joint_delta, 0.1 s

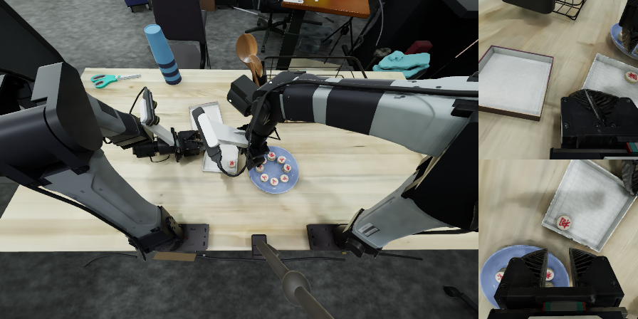R joints 45 107 79 -55 -13 -69, 235 46 53, -8 24 -97, 91 42 3, 34. L joints 22 114 47 -33 72 93, 308 178 31, 31 -90 -30, -92 -36 12, 0. Camera 21 65 525, 40 -1 -92, 0 -100 2

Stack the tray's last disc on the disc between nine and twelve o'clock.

R552497491566534806499 L502501496497485497500
